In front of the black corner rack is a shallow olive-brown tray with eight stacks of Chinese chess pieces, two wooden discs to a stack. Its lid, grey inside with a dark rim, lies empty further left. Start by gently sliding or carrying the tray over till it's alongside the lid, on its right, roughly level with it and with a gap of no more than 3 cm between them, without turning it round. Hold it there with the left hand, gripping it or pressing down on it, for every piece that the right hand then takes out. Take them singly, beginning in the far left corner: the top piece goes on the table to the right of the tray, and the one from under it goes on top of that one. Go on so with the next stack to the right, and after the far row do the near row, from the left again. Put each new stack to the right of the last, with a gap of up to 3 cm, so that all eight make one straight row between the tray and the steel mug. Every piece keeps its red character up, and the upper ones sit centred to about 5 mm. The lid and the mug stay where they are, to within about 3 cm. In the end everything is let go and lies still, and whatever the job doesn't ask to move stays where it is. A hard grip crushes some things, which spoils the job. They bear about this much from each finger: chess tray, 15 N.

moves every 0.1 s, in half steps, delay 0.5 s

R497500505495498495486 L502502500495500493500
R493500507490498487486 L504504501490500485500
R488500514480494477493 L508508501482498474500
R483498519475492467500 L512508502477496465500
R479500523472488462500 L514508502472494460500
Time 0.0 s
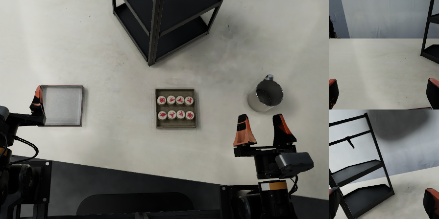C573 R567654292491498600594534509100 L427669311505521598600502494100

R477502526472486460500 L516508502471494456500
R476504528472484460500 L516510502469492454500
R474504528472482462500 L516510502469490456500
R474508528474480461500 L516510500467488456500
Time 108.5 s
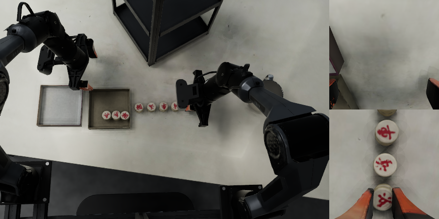C573 R536711313470595497494502600023 L463709338532595497505501600100

R500500502500498500514 L500506498
R500500502500498500513 L498504500
R500500502500498500508 L500504500
L500504498
L500504498
L500504500
R500480498 L500504500
R500460498 L500504498
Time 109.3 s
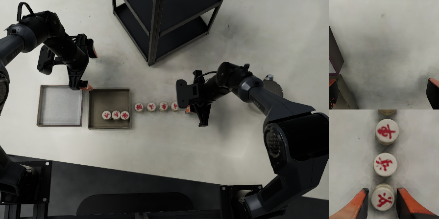C573 R536711313470595496493502600035 L463709338532595497505501600100

R479458495 L498504498
R459462494 L500504500
R434478492501502496500 L500504500
R419488488 L500504500
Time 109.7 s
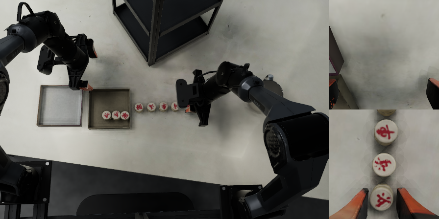C573 R536711313470595496493501600035 L463709338532595497505501600100

R415492488501502494500 L500504498
R415496488501502494500 L500504498
R416500490503502493500 L500504500
R418500490503502493500 L500504500
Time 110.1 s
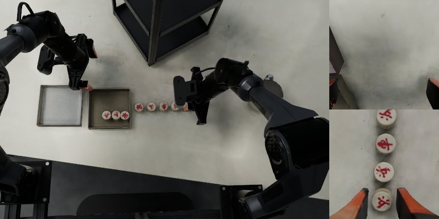C573 R532706313470595496493502600035 L463709338532595497505501600100

R416500490503502493500 L500504498
R414500492503504493500 L500504500
R416500490501504494500 L500506500
R417500488501502494500 L500504500
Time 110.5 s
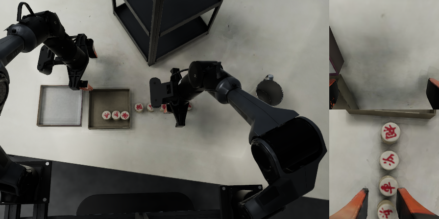C573 R517704310472596495493503600035 L463709338532595497505501600100

R417500486501502494500 L500504498
R417498486501502494500 L500504500
R421502487501502494500 L500504500
R430504488501502494500 L500504498
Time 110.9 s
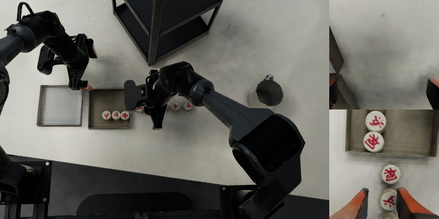C573 R503705309475597497494502600035 L463709338532595497505501600100

R442506490 L500504498
R452504491 L500504500
R461502494 L500506500
R475500496 L500506498
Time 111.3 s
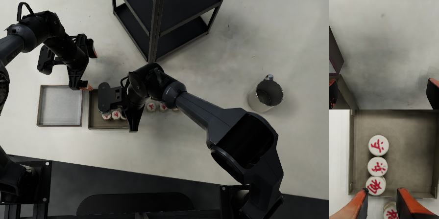C573 R488705307478597497494502600035 L463709338532595497505501600100

R481502497 L500504500
R482504499 L500504500
R486504498 L500504500
R490508499 L500504500
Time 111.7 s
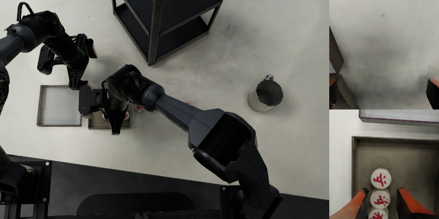C573 R479706305480598496495503600035 L463709338532595497505501600100

R494512499 L500504500
R496512501 L500504498
R496512501 L500504498
R496514501 L498506500
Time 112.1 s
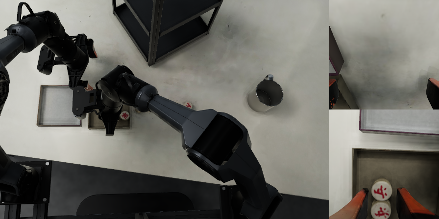C573 R476707305480598496495503600035 L463709338532595497505501600100

R496512501 L500504500
R496508501 L500504498
R496504501 L500504500
R496504501 L500504500
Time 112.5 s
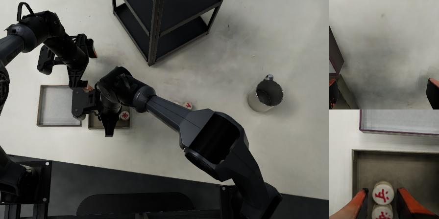C573 R475709304481598495495504600035 L463709338532595497505501600100

R496504501 L498504500
R496502501 L500504500
L500504500
L500504500
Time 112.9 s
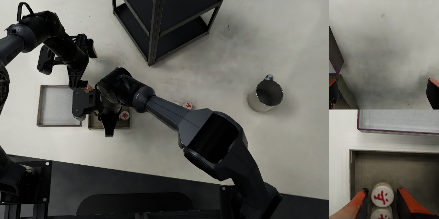C573 R475710304482598496496504600035 L463709338532595497505501600100

L500504500
L500504498
L500504500
L500504500
L500504500
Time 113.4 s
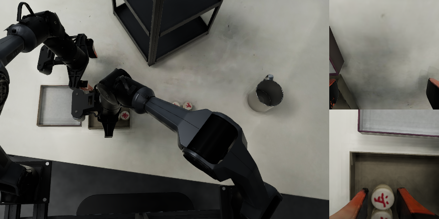C573 R475710304481598496495503600035 L463709338532595497505501600100

R500500500500500498481 L500504498
R500500500500500498481 L500504500
R500498500500500500490 L500504500
R500498500500500500493 L500504498
R500500500500500500493 L500504500
R500500500500500500493 L500504500
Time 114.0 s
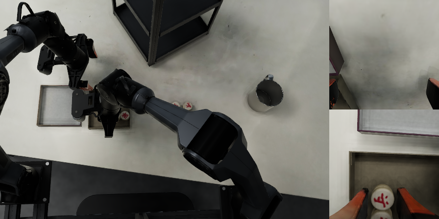C573 R475710304481598497495502600035 L463709338532595497505501600100

R498484500 L500504500
R496470499 L500506498
R496462499 L500504498
R498460498 L500504500
R523472503 L500504500
R548486507 L498504500
R572496512 L500504498
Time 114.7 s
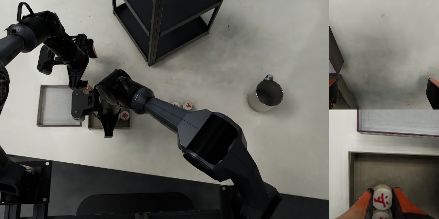C573 R475710305481598497495502600024 L463709338532595497505501600100

R584500518 L500504500
R580498519 L500504500
R579496517 L500504500
R579496515501498504490 L498506498
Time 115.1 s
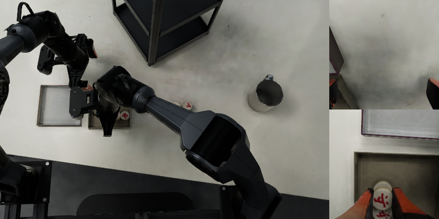C573 R475706304481598497495502600024 L463709338532595497505501600100

R577496515 L500504498
R579496515 L500504500
R581496514 L500504500
R579496513 L500504500
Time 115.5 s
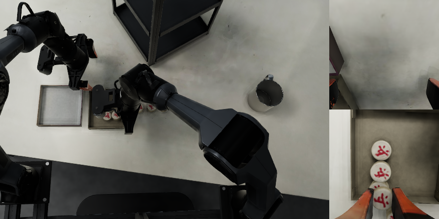C573 R488706306484599496495503600024 L463709338532595497505501600100

R579496513 L500504498
R581498514 L500506498
R579498513503498504490 L500504500
R579498513 L500504500
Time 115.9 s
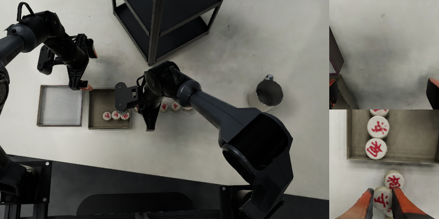C573 R504706308483598496494503600024 L463709338532595497505501600100

R581498512 L500504500
R579498513 L500504500
R579502513 L500504498
R574504511 L500504498
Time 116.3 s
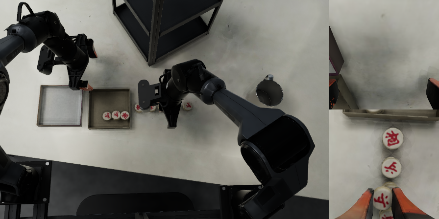C573 R518705310483598495494504600024 L463709338532595497505501600100

R566506508 L500504500
R553504506 L500504500
R535512503 L498506498
R520520501 L500504498
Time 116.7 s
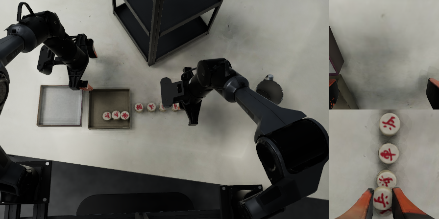C573 R531705312482598496493503600024 L463709338532595497505501600100

R512524500 L500504500
R510526501 L500504500
R508520499 L500504500
R504520497 L500504500
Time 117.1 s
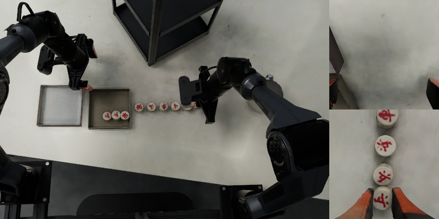C573 R541706314481598495493503600023 L463709338532595497505501600100

R501520496 L500504498
R501522496 L500504500
R501524496 L500504500
R501518496 L500504498
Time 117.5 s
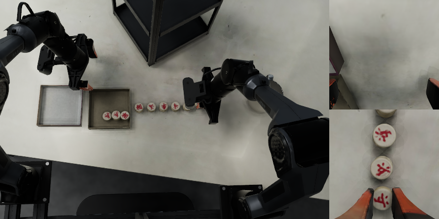C573 R544708314481598497492502600023 L463709338532595497505501600100

R501512496 L500504500
R501508496 L500504500
R501506496 L500504500
R502506498 L500504500
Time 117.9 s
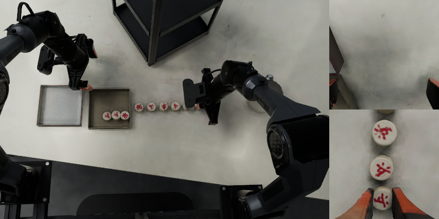C573 R544711314481598497492502600023 L463709338532595497505501600100

L500504498
L500504500
L500504500
L500504498
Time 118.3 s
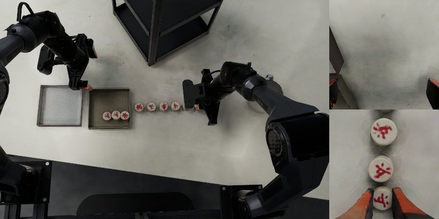C573 R544713314480598497492502600023 L463709338532595497505501600100

L500504498
L500504500
L500506498
L500504500
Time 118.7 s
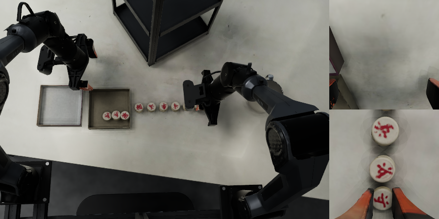C573 R544713314480598496493502600023 L463709338532595497505501600100

R500500500500498500514 L498504500
R500500500500498500513 L500504498
R500500500500500500508 L500504500
L500504500
L500504498
L500504500
R500478500 L500504500
R500458500 L500504500
